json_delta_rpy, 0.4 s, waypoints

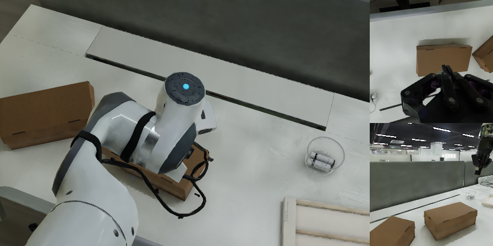R 403 44 334, 8 19 -98, 18 96 20, 0. Camera -11 -160 1253, 47 17 -86, 34 -94 0

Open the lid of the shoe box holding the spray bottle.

{"arm": {"position": {"x": 32.0, "y": -12.7, "z": -53.9}, "rotation": {"roll": 2.0, "pitch": 0.4, "yaw": 1.3}}}
